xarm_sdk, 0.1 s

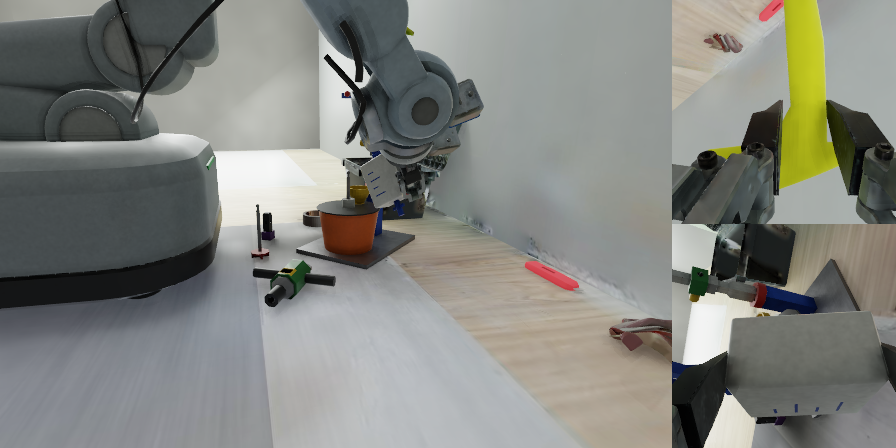R 370 -232 221, 30 86 -41, 24 -48 -84, 83. L 463 39 476, 49 -49 -72, 73 68 2, 25. Camera 107 -903 331, 21 94 -27, 98 -22 0
right.set_servo_cartesian([370.2, -231.8, 220.6, -116.1, -20.4, -9.5])
right.set_gripper_position(695)
left.set_servo_cartesian([463.1, 39.3, 476.5, 178.1, 44.0, 131.9])
left.set_gripper_position(207)

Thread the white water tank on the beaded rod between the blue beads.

right.set_servo_cartesian([351.5, -169.3, 236.7, -106.6, -13.4, -8.7])
right.set_gripper_position(355)
left.set_servo_cartesian([463.2, 39.3, 476.5, 178.0, 44.1, 131.9])
left.set_gripper_position(3)
